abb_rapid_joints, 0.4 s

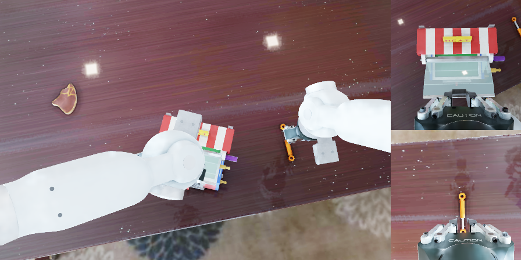R joints 50 55 -122 89 -26 24 -26, 517 -286 72, 17 -2 -99, 4 100 -2, 19. L joints -53 -67 91 -106 -161 29 -52, 444 10 200, 18 -8 -98, -42 -91 0, 26. Camera 183 38 1148, 35 -7 -93, -19 -98 0
T_ROB_R: MoveAbsJ [50.3,55.0,-122.0,88.8,-26.4,23.9,-26.3], vmax, fine, tool0;
T_ROB_R: g_MoveTo 19.3;
T_ROB_L: MoveAbsJ [-52.6,-66.7,91.1,-105.7,-161.4,28.6,-52.2], vmax, fine, tool0;
T_ROB_L: g_MoveTo 25.9;

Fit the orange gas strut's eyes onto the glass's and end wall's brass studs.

T_ROB_R: MoveAbsJ [50.1,55.2,-122.4,89.1,-27.7,23.6,-25.9], vmax, fine, tool0;
T_ROB_R: g_MoveTo 19.1;
T_ROB_L: g_MoveTo 15.9;
